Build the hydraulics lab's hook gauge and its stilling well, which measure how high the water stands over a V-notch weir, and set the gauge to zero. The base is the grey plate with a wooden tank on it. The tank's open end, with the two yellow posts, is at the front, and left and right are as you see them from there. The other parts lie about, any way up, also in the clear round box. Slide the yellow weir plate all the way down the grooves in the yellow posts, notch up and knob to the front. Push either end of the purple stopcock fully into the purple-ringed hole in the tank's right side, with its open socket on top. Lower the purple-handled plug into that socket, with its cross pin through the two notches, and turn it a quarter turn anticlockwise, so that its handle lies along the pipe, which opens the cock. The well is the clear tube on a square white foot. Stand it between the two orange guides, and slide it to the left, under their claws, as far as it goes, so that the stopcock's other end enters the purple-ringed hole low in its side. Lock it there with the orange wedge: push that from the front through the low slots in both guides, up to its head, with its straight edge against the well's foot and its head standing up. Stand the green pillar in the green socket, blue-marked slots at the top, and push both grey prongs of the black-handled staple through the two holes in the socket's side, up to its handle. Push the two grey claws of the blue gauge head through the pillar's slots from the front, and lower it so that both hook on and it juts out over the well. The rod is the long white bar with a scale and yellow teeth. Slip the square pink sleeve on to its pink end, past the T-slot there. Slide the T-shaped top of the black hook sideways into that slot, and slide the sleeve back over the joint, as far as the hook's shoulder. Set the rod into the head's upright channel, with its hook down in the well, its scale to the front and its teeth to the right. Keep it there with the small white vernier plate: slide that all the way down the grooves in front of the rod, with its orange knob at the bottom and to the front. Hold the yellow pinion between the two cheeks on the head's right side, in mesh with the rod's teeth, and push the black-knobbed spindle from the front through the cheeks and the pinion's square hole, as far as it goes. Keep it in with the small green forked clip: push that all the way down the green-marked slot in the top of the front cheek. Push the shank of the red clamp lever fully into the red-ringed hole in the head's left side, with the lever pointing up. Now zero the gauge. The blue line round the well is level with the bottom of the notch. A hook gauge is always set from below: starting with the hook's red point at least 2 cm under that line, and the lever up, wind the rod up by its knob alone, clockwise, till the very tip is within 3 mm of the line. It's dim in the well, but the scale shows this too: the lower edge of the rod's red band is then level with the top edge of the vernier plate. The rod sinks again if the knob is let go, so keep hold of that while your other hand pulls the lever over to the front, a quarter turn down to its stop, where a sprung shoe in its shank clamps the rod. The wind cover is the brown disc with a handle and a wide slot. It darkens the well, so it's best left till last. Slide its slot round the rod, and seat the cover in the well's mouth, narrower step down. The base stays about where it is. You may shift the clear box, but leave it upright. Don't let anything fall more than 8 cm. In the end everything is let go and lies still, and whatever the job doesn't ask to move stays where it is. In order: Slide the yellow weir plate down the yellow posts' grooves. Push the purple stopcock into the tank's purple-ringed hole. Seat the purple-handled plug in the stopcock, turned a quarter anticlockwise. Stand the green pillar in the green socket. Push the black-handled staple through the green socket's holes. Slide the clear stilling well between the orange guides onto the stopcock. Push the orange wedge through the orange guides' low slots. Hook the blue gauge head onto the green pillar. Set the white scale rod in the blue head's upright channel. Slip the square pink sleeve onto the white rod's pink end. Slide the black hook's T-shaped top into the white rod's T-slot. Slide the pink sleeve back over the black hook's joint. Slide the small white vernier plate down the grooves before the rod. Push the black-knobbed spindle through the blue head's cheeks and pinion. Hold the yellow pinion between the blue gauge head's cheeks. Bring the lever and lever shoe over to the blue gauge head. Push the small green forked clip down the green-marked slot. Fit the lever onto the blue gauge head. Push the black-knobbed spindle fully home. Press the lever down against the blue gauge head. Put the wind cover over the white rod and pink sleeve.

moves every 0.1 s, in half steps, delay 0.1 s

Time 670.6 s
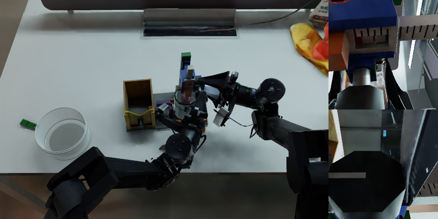C559 R523668373404495527505400500039 L526669362531490595501401489033

L500500502500500502490
L499500502499500504490
hold
hold
